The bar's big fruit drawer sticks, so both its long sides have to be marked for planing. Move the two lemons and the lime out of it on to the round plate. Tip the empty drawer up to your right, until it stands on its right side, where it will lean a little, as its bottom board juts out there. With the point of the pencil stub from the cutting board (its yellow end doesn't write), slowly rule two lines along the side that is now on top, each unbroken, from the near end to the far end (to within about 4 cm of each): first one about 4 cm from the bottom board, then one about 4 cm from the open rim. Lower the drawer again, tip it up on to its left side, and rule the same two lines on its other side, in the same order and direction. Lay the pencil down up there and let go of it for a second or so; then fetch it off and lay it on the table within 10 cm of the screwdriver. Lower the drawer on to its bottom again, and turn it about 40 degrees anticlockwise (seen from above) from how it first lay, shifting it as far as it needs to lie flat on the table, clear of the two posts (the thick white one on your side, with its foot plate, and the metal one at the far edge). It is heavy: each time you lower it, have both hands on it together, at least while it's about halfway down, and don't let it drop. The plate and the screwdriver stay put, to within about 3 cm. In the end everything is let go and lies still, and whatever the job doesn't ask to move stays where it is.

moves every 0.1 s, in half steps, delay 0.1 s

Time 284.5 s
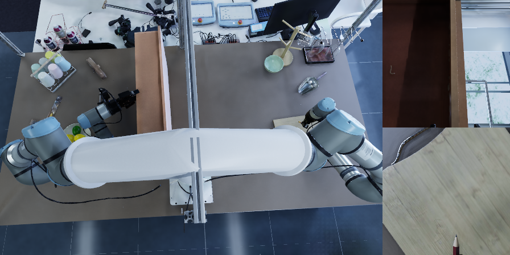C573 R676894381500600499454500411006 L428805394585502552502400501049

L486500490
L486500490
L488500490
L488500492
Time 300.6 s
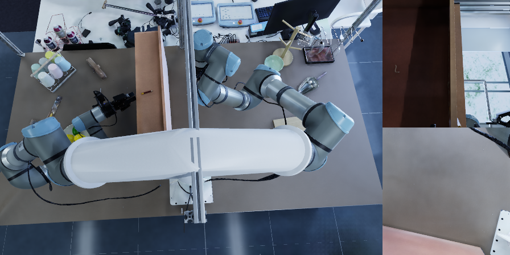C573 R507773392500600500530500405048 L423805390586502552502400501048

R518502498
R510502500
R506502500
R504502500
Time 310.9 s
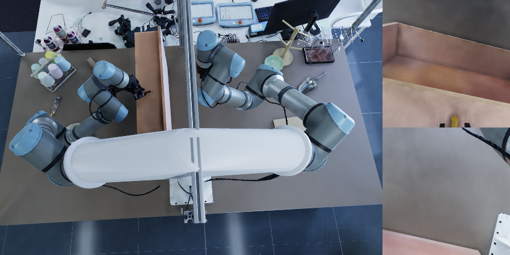C573 R510773392500600500530500405048 L434802392534593512468500595026

L500508500
L500510500
L500510498
L500508498
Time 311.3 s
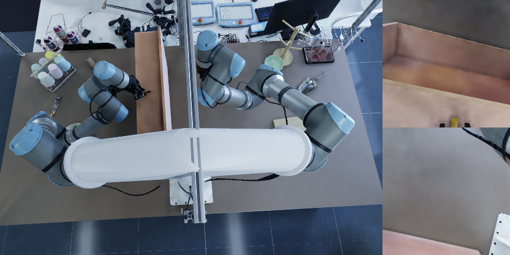C573 R510773392500600500530500405048 L434803392534593512468500595026

L500506498
L500504498
hold
hold
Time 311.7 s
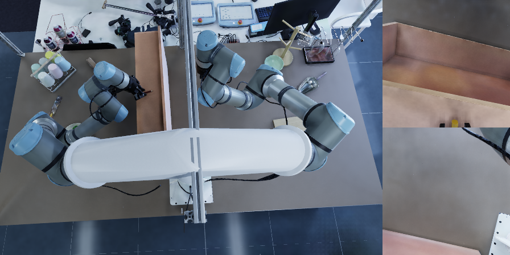C573 R510773392500600500530500405048 L434803392534593512468500595026

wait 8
L500504498
L500504498
L500504498
L500506498
L500506498
L500506498
L500506498
L500506498
L500506498
L500506498
L500506498
L500506498
L500506498
L500506498
L500506498
L500506498
L500506498
L500502498
L500498498
L500498498498500502474
L500498498498500502474
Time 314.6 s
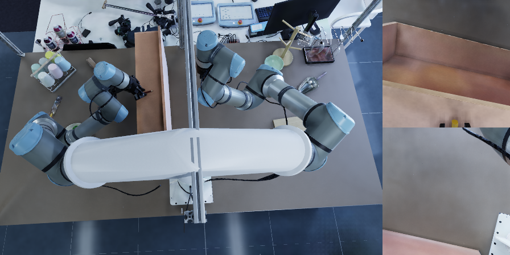C573 R510773392500600500530500405048 L435803392534593512468500595026

L500498498498500500474
hold
L500500502500500500487
L500500502500500500495
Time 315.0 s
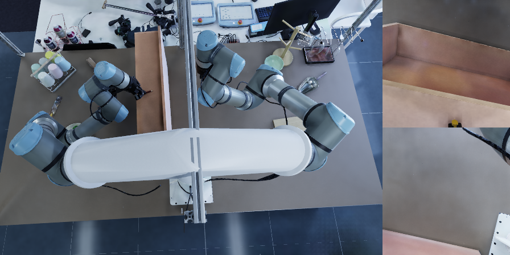C573 R510773392500600500530500405048 L435803392534593511468500595006

L500500502500500500495
L500500500500500500495
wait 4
L500488500
L500476500
L500464500
L502462498
L502458498
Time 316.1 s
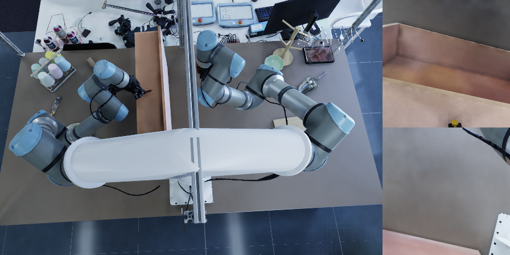C573 R510773392500600500530500405048 L434801392534593511468500595006

L502456498
L500454498
L500458500
L500470500
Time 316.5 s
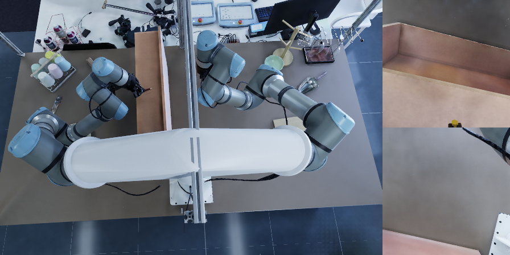C573 R510773392500600500530500405048 L434796392534593511468500595006

L502480498
L502488498
L502492498
L502496498
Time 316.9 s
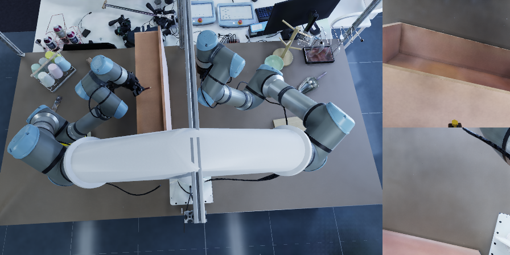C573 R510773392500600500530500405048 L434793392534593511467500595006

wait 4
L502500494504506500495
L506502478510522502495
L514502456522544506495
L520504430532566510495
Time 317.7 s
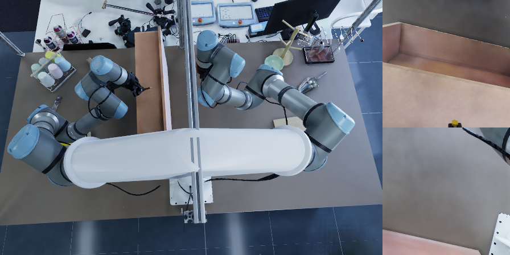C573 R510773392500600500530500405048 L435793391534593512471499596006

L525502408542588512495
L527498394550602512495
L523492388554608512495
L519486392554604512495
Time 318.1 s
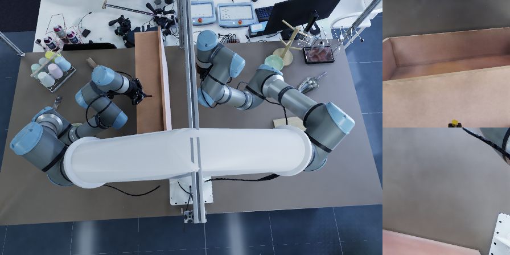C573 R510773392500600500530500405048 L438792379535592516509479597006

L515484406548592510495
L510486428538570508495
L504492452526546506495
L502496472514526504495
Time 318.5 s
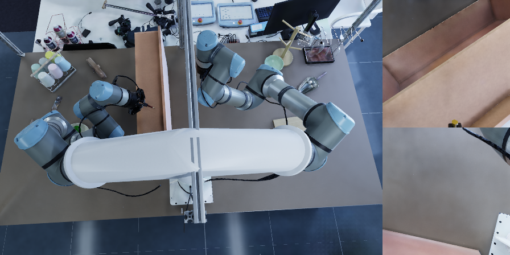C573 R510773392500600500530500405048 L440791370538590520541464584006

L500500486508514502495
L500502494504506502495
hold
hold
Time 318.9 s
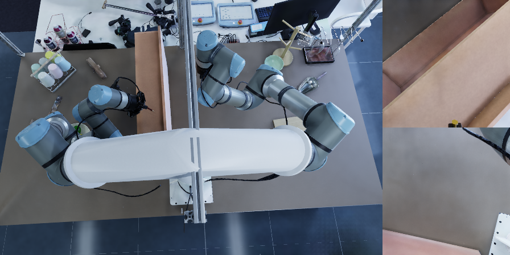C573 R510773392500600500530500405048 L440790367539590521548461578006

L500502498500504500495
L504502494502510500495
L508502490506522502495
L514502484512534504495
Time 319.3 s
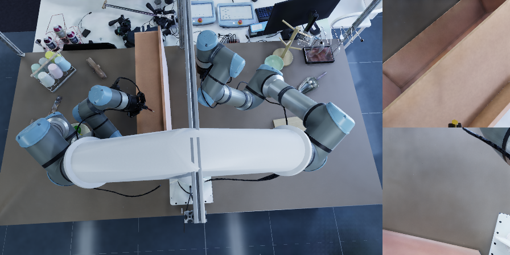C573 R510773392500600500530500405048 L440790367539590521551460576006

L520504476518548504495
L526502470524562506495
L530502464530572506495
L534502458534582506495
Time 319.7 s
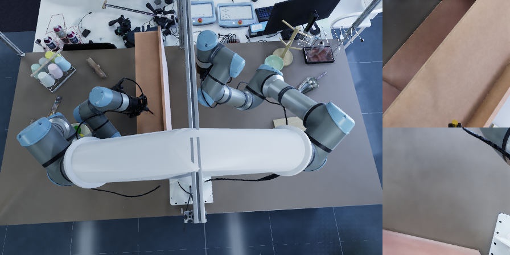C573 R510773392500600500530500405048 L443791364541589520566456561006

L536500454538588506495
L538500452542594506495
L538498450544596504495
L538498448546596504495
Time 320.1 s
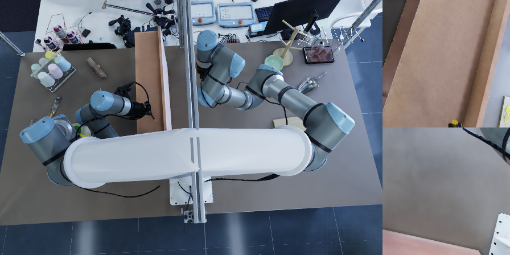C573 R510773392500600500530500405048 L447791359545587518582451530006

L536496448546594502495
L534496450544590502495
L530494454542582502495
L528494458538574500495
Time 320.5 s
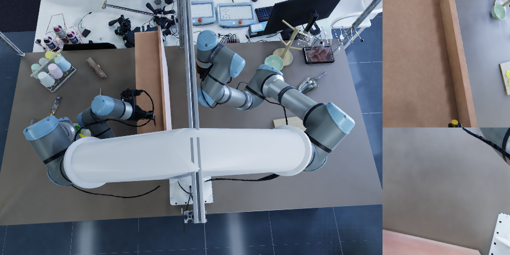C573 R510773392500600500530500405048 L451791353551585515586451486006

L524494464534564500495
L518494470528552500495
L514496478520538500495
L508496486514524500495
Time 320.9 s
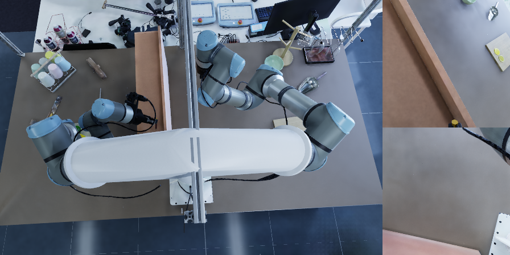C573 R510773392500600500530500405048 L454790348554583512578456456006

L506498494508514500495
L504498498504506498495
hold
hold
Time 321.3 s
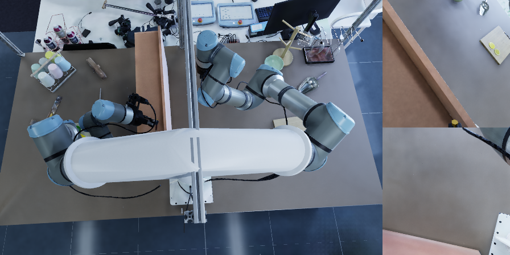C573 R510773392500600500530500405048 L455790347555583512574458448006

hold
hold
hold
hold
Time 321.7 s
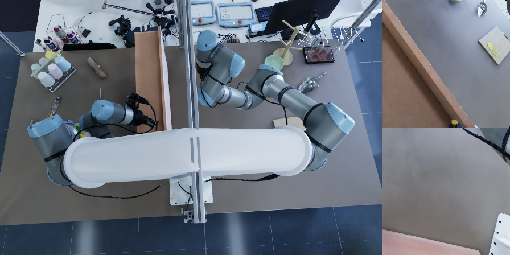C573 R510773392500600500530500405048 L455790347556582512574458447006

L498508496
L498514494
L498518490
L498520488
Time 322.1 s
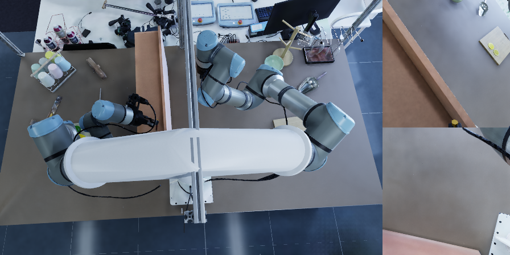C573 R510773392500600500530500405048 L455791347556582512574458448006

L498520488
L498518490
L500516492
L500516492
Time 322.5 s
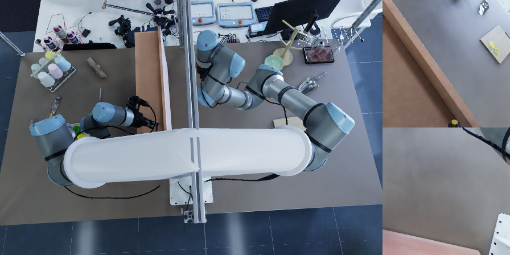C573 R510773392500600500530500405048 L455793345555582512574458448006

L500514494
L500514494
L500512498
L500510500
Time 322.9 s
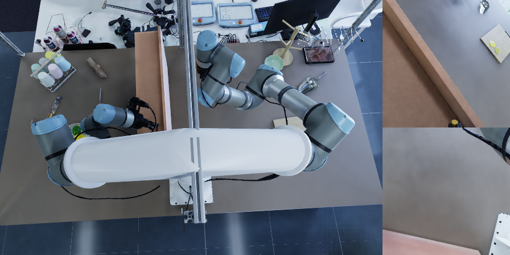C573 R510773392500600500530500405048 L455795345556582512574458448006

L502508504
L502508504
L502508504
L502506504
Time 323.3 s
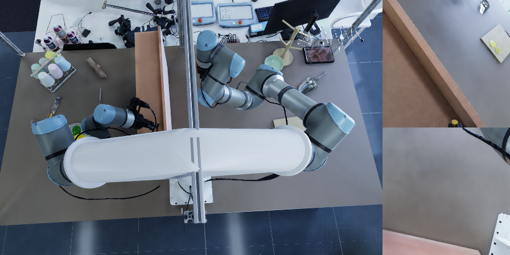C573 R510773392500600500530500405048 L455796345556582512574457448006

L502506506
L502506506
L500506506
L500506506
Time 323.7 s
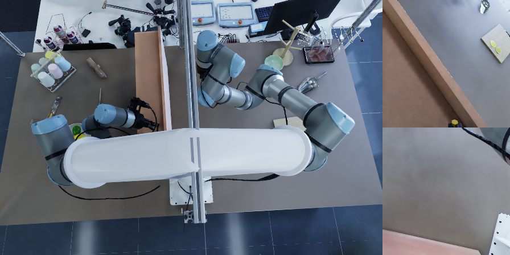C573 R510773392500600500530500405048 L455797346556582512574457448006

L500506506
L500506506
L500506506
L500508506
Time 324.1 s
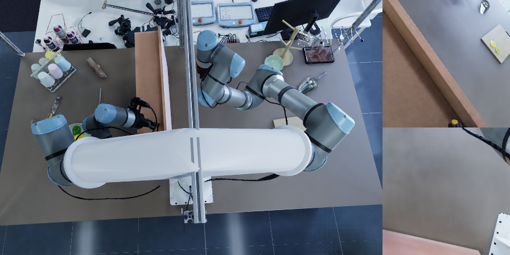C573 R510773392500600500530500405048 L455798346556582512574457448006

L500506506
L500506504
L498504504
L498504502
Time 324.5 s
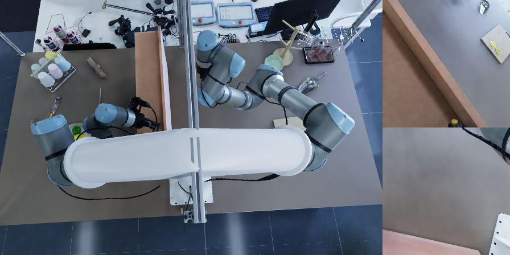C573 R510773392501600500530500405048 L456798347556582512574457448006

L498502502
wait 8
L498502514502498502495
L496502526
L494502538502496504495
L496502538502496504495
L496500542502494504495
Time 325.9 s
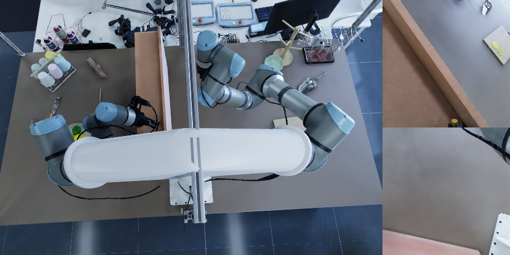C573 R510773392500600500530500405048 L455798349555582513575458449006

L496500542504494502495
L496498546504494502495
L496498542504494502495
L496498544504494502495
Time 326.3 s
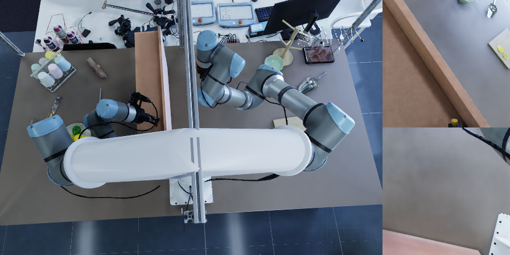C573 R510773392501600500530500405048 L455799354554583515577459450006

L496498544502494502495
L496498546502494502495
L496498542502494502495
L496498544504494502495
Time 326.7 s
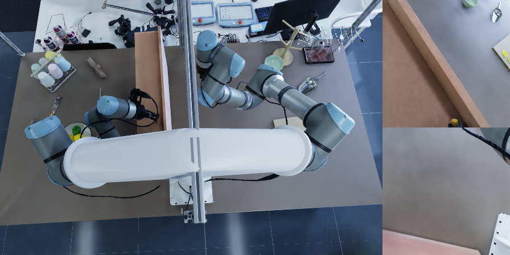C573 R510773392501600500530500405048 L454799360552583517579461452006

L496498544504494502495
L496498546504494502495
L496498542504496502495
L496498544502496502495
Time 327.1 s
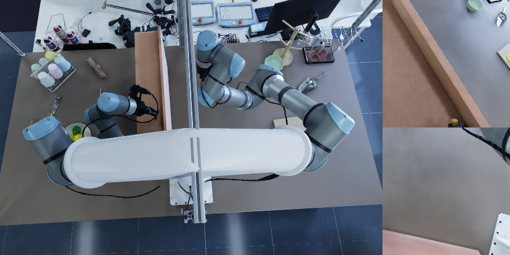C573 R510773392501600500530500405048 L453799365551584520580462454006

L496496544502496502495
L496496546504494502495
L496496542504494502495
L496498544504494502495
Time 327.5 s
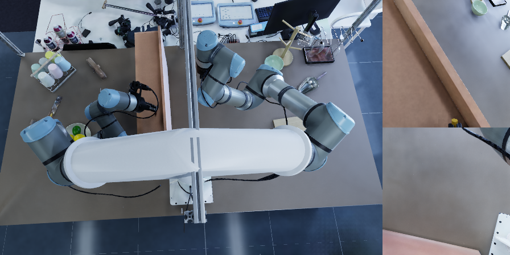C573 R510773392501600500530500405048 L453799370550584521581463455006

L496498544504494502495
L496498548504494504495
L498498542502496502495
L498498544502496502495
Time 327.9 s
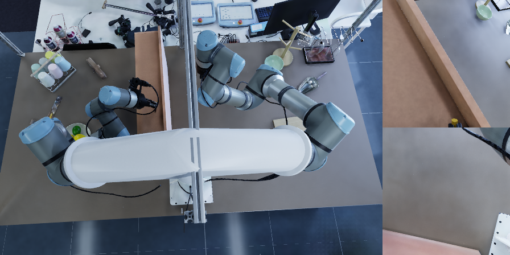C573 R510773392501600500530500405048 L452799375549584524583465457006

L496498544502496502495
L496496546504494502495
L496496542504494502495
L496496542504494504495
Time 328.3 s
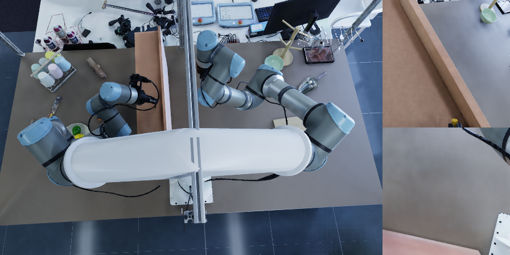C573 R510773392501600500530500405048 L452799380547584525584466458006

L496498544504494504495
L496498546504494504495
L496498542504496502495
L496498544504496502495
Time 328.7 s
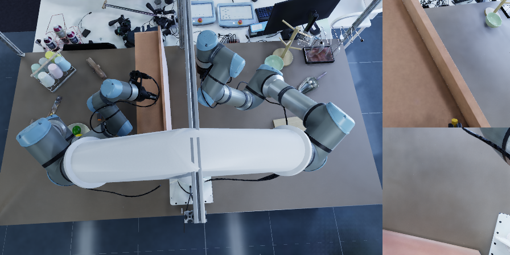C573 R510773392501600500530500405048 L451799386545585528586468460006

L496498546504496502495
L496496548502494502495
L498496542502494502495
L498496544502494502495
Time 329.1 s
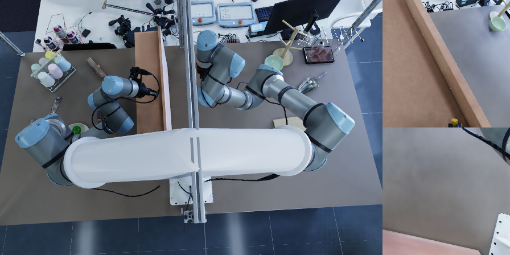C573 R510773392501600500530500405048 L450799391544585530587469462006

L496496544504494504495
L496498546504494504495
L496498542504496504495
L496498544504496504495
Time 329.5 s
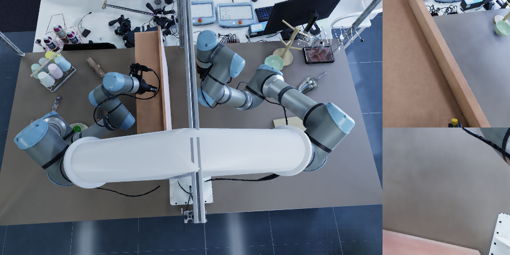C573 R510773392501600500530500405048 L450799396542585532588470464006

L496498544504496502495
L496498548504494502495
L496496542504494502495
L496496544502494502495
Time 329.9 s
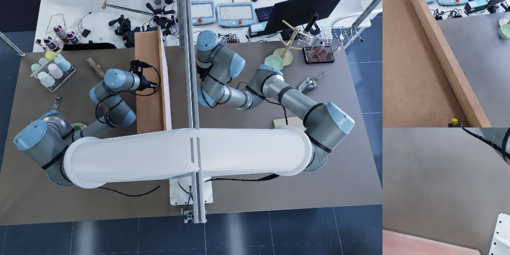C573 R510773392501600500530500405048 L449799401540585534589471465006

L496496544502494502495
L496496548504494504495
L498496542504496502495
L498496544504496504495
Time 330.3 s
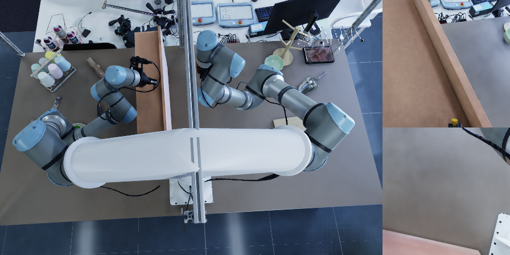C573 R510773392501600500530500405048 L449799407538585535591473467006

L498496544504496504495
L496496548504496504495
L496498542502496502495
L496498544502494502495
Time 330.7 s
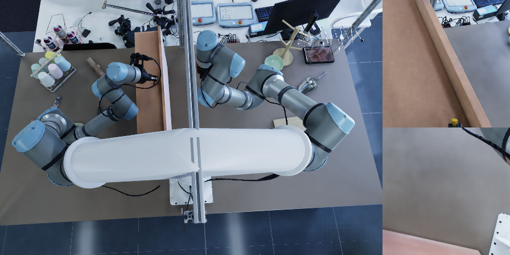C573 R510773392501600500530500405048 L448799413536585537592475469006

L496496544504494502495
L496496546504494504495
L496496542504494504495
L498496544504496504495
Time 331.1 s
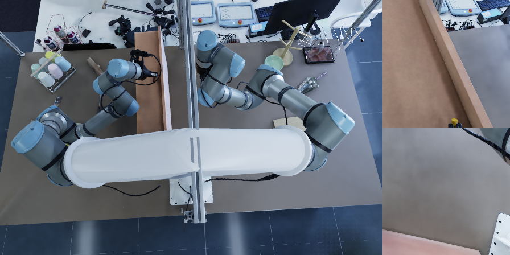C573 R510773392501600500530500405048 L448799417535585539593476471006

L496496544504496504495
L496496548504496504495
L496496542
L498496544504496502495
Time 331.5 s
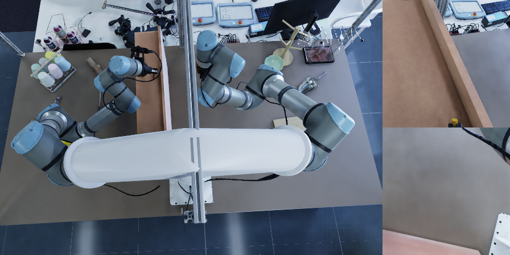C573 R510773392501600500530500405048 L447799422532585541594477473006

L498496544504494502495
L496496548504494502495
L496496542502494502495
L496496544502494504495
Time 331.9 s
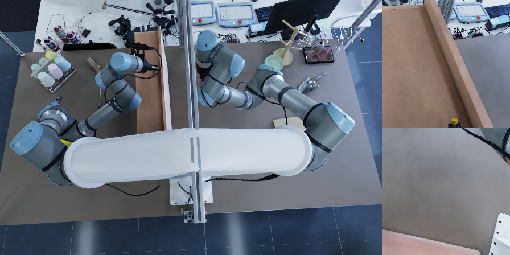C573 R510773392501600500530500405048 L446799428531585542594479474006

L496496544502494504495
L496496548504494504495
L498496542504496504495
L498496544504496504495
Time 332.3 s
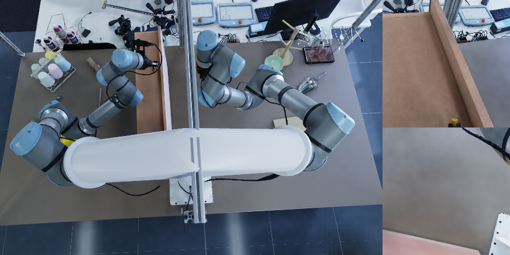C573 R510773392501600500530500405048 L446799433528585544595480477006

L498496544504496504495
L496496548504496504495
L496496542
L496496544504496502495
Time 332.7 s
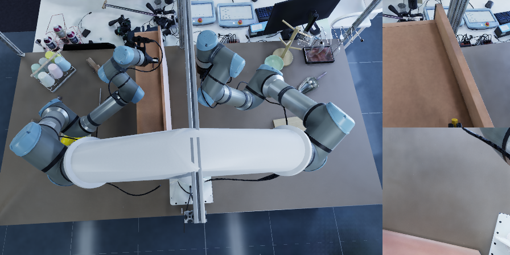C573 R510773392501600500530500405048 L445799438526585545596482479006

L496496544504496502495
L496496548504494504495
L498496542504496504495
L498494544502494504495
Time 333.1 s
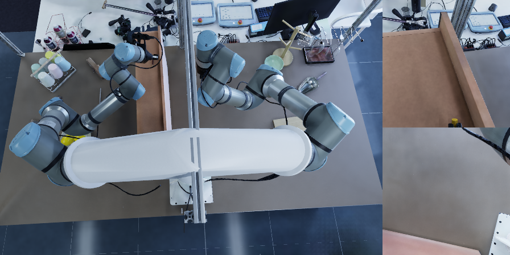C573 R510773392500600500530500405048 L444799443524585547597483480006

L498494544502496504495
L496494548504494504495
L496494542504496504495
L496496544504496504495
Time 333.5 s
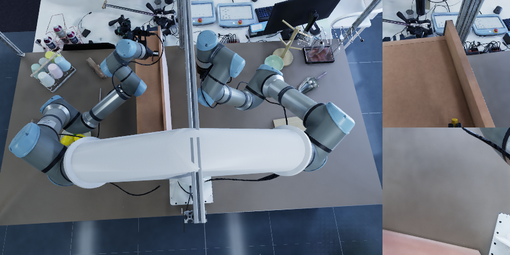C573 R510773392500600500530500405048 L444799449522585548597485482006

L498496544504496504495
L498496548504496504495
L498494542
L498494544504496502495
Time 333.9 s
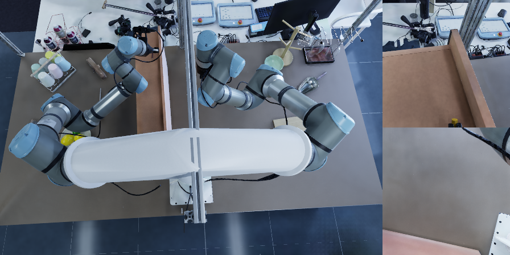C573 R510773392500600500530500405048 L443799454519585550598487484006

L496494544504496502495
L496494546504494504495
L498494542502494504495
L498494544502494504495
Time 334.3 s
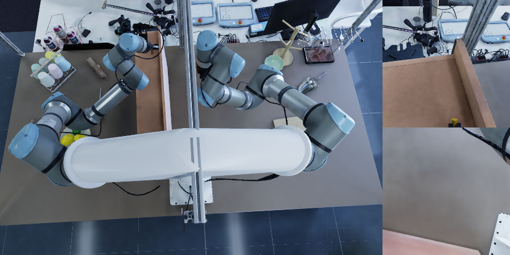C573 R510773392500600500530500405048 L443799459518584551598488486006

L498496546502496504495
L496496548504496504495
L496494544504496504495
L496494544504496504495
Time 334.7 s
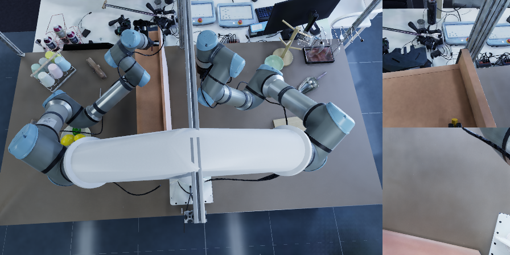C573 R510773392500600500530500405048 L442799464515584552599490488006

L496494544504496504495
L498494546504496504495
L498494542504496504495
L498494544504496504495
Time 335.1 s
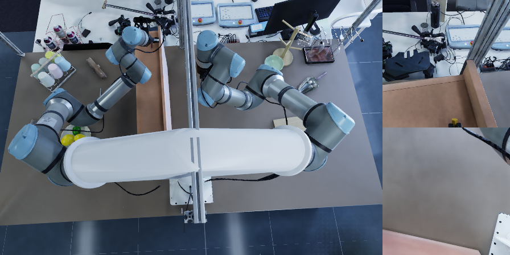C573 R510773392500600500530500405048 L441799469513584553599491490006

L498494544504496504495
L498494546504496504495
L498494542
L498494544502496504495
